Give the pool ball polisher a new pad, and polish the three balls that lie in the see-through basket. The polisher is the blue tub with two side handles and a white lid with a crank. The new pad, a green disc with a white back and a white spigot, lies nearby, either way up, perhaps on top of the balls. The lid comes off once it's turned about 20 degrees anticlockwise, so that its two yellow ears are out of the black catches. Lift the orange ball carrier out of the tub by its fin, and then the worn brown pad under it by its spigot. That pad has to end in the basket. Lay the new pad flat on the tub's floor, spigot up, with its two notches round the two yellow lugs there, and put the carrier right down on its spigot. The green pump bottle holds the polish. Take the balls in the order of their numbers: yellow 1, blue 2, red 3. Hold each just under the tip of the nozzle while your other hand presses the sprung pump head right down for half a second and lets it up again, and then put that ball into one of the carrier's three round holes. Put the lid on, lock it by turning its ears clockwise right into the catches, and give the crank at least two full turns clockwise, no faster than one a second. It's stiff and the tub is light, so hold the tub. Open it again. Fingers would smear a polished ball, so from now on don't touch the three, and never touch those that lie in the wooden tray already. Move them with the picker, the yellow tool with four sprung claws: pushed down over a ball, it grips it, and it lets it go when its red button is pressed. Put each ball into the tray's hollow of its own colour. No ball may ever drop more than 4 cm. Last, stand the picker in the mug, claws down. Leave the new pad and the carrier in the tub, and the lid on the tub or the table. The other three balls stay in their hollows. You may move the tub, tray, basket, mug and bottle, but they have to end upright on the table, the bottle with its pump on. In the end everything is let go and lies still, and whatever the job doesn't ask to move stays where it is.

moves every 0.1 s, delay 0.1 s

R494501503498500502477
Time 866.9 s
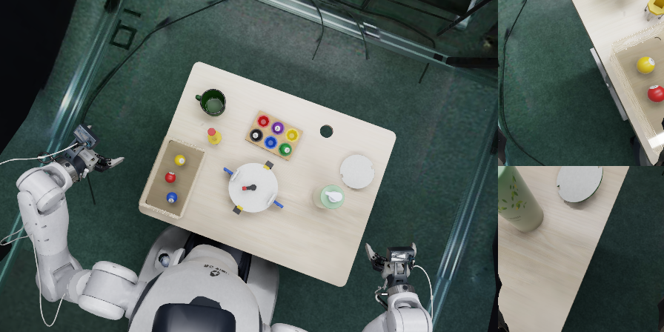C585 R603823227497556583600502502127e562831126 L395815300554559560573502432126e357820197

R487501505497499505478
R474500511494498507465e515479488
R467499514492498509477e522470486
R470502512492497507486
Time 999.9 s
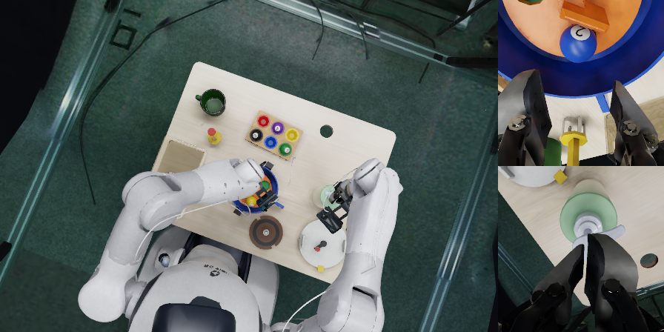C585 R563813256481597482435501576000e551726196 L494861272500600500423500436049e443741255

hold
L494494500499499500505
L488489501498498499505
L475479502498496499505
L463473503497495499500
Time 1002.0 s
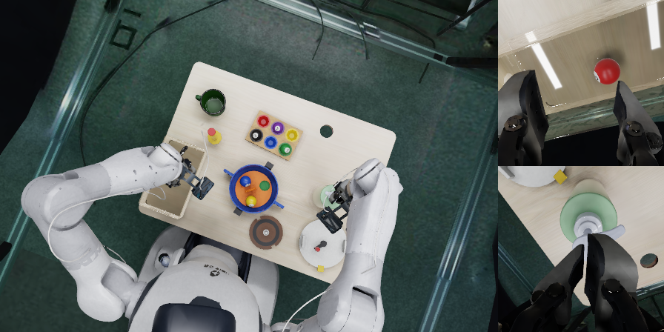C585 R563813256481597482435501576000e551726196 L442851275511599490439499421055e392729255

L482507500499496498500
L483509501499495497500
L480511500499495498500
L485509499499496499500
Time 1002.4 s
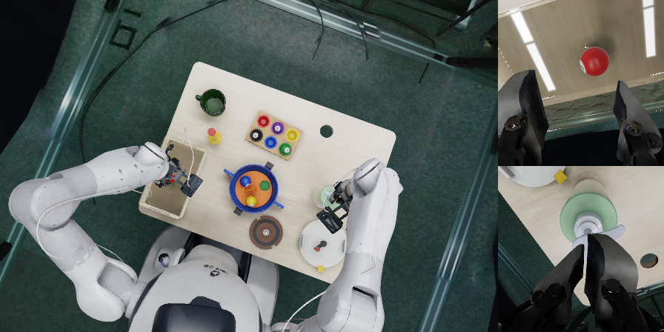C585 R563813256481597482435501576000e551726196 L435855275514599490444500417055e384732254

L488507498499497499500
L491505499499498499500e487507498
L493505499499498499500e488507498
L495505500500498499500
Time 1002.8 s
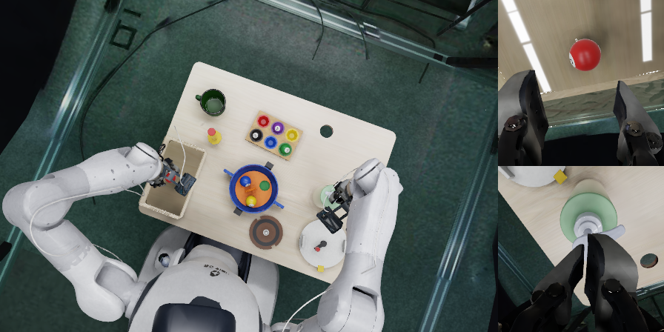C585 R563813256481597482435501576000e551726196 L430857275515598489447499415055e380734253

L495504500500498499500
L495504499
L496504499499498499500
L496504500
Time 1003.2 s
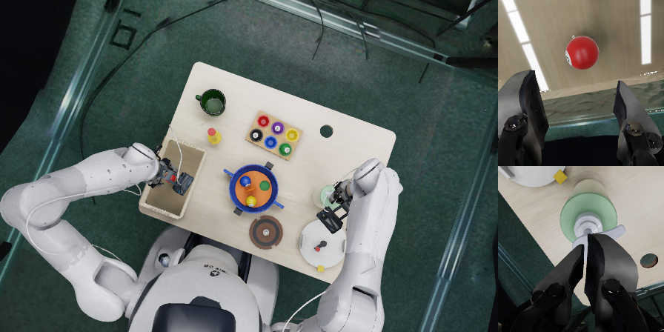C585 R563813256481597482435501576000e551726196 L429859275517598490449500414055e377736253

L495504500
L498502500
hold
hold
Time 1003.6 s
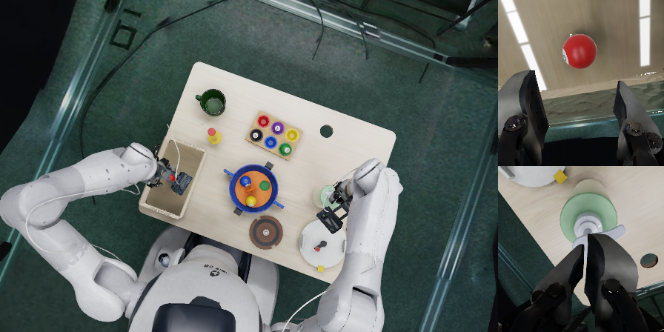C585 R563813256481597482435501576000e551726196 L427860275517598489449500414055e376737253

hold
L500505500
L500511500
L500521499
L501528499
L500531498
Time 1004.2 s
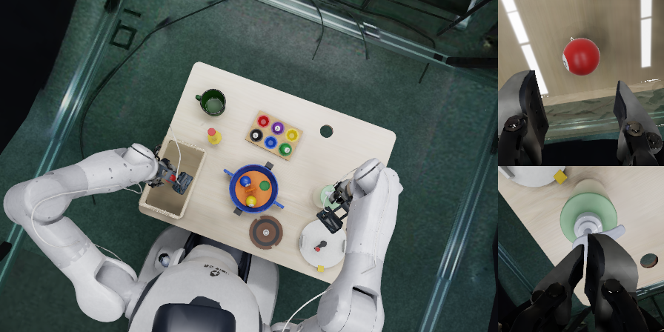C585 R563813256481597482435501576000e551726196 L427866275518598490450500414055e378740255

L500530499
L500526499e503520510
L500522499e503517508
L500515500
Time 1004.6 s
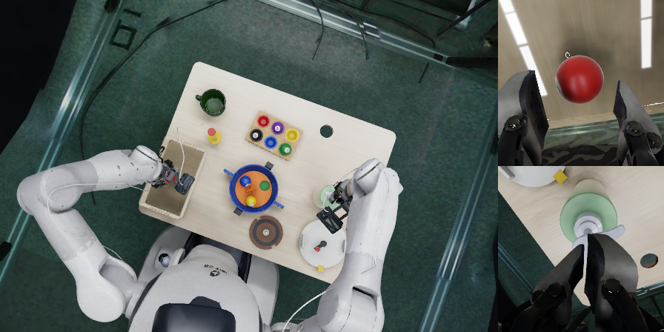C585 R563813256481597482435501576000e551726196 L428876275518598489450500414055e381747260

L500509499
L501504500501500499460
L501501500501500499460
L500500499500500500460
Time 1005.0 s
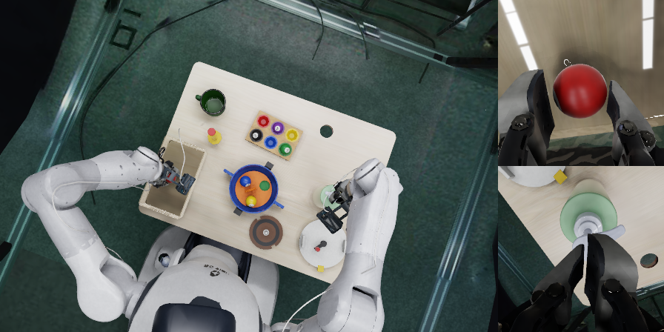C585 R563813256481597482435501576000e551726196 L428880275518598490450501414042e381750262

L500500499499500500460
L500500500500500500460
L500500500500500500460
L500496500
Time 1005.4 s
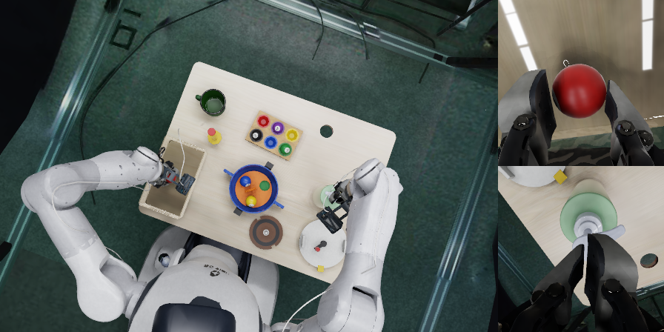C585 R563813256481597482435501576000e551726196 L428880275518598490450500413040e381750261

L500492500
L500481500
L500472501
L501464502
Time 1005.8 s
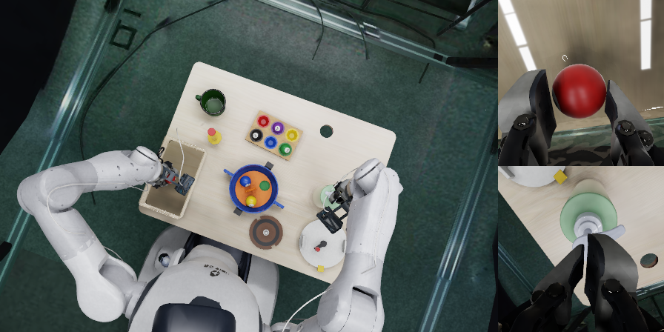C585 R563813256481597482435501576000e551726196 L427875275518598489450500413040e380747260

L500462502
L500470502
L500479502
L500490501
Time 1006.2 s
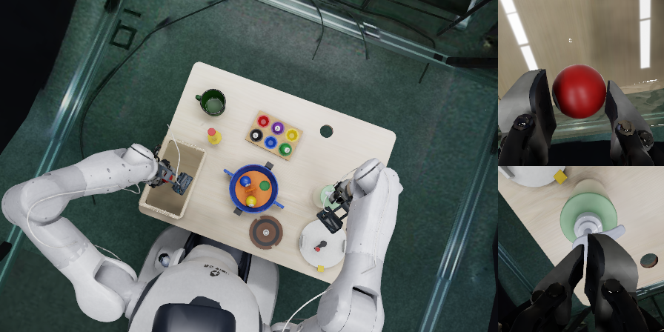C585 R563813256481597482435501576000e551726196 L427863275518598489450500414040e376740254

L500496500
hold
hold
hold
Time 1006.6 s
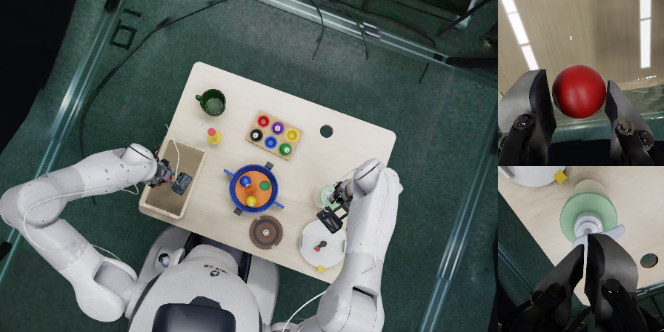C585 R563813256481597482435501576000e551726196 L428861275518598490450500414040e375739253

hold
L504498500498499498490
L508496500496498496490
L521492501493496491490
L531489500491495487490
L521493502495497492490
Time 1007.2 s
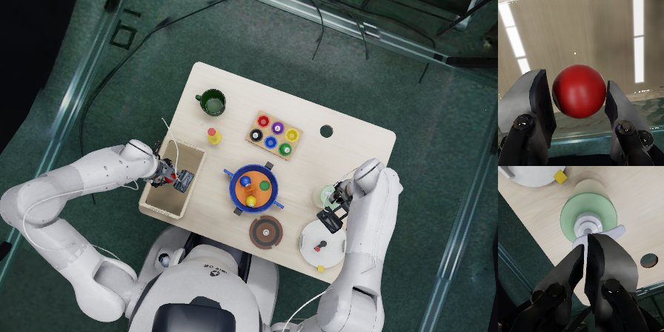C585 R563813256481597482435501576000e551726196 L433859274527595483453498412040e375740253

L521495501496497494490
L530492499495497492490
L537490499494497490490
L523494500496498494490
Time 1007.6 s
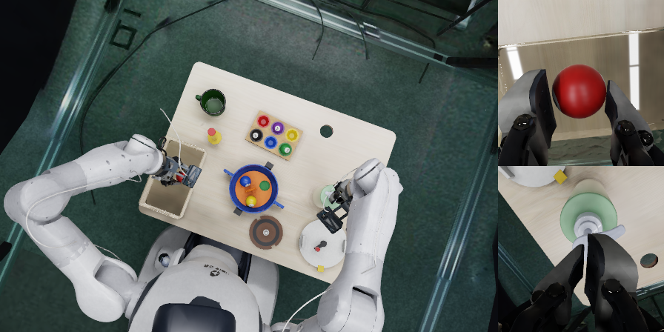C585 R563813256481597482435501576000e551726196 L444855274540589478458496409040e376742255

L523495500497498494490
L531492499496497492490
L537490499496497491490
L525494499497498494490
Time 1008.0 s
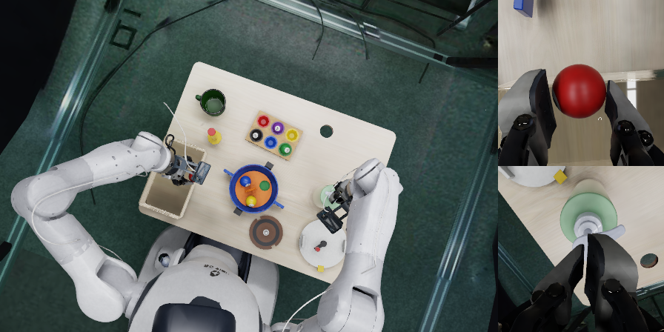C585 R563813256481597482435501576000e551726196 L455852274550583475461495408040e379743258

L525494499497498495490
L532493499497497493490
L538491498497498492490
L526494498497499494490
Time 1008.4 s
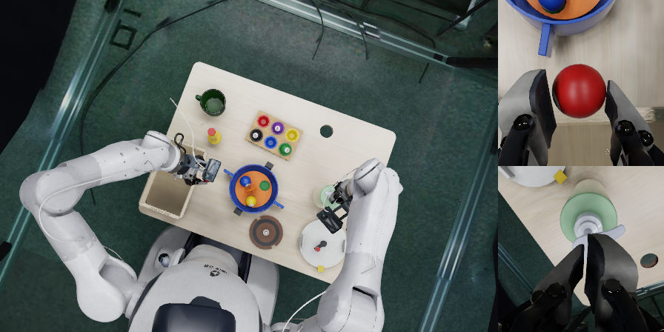C585 R563813256481597482435501576000e551726196 L467849274558577474465495407040e383745260

L526494498498498494490
L532492498497497493490
L538490496497497492490
L527494498498498495490
